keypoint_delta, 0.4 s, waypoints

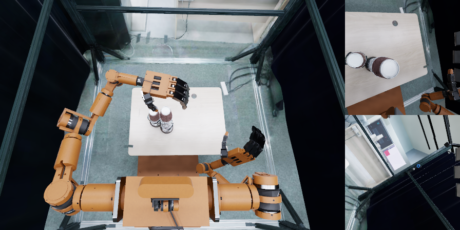R 421 1140 253, -2 38 92, -100 -1 -2, 114, tips -129 -30 147, -226 -162 112, -203 -194 109, -176 -221 95. L -37 930 375, -14 98 -10, 80 17 57, 114, tips -133 42 141, -207 171 112, -182 201 111, -152 225 99. Camera 1463, 1 95 32, 100 -2 0

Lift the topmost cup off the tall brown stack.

R498486514482507507484502487t500500500i500500500m500500500r501501501 L500526506494499498502499502t500500500i501499501m501499501r501499501
